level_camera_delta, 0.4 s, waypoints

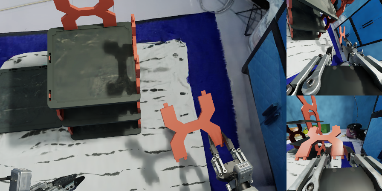R 201 954 257, -34 11 94, 94 2 33, 35. L -152 824 125, 70 48 53, 67 -69 -25, 31. Camera 1188, 0 93 37, 100 0 0

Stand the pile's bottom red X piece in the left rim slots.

R466453483513484504465 L500500500500500500501
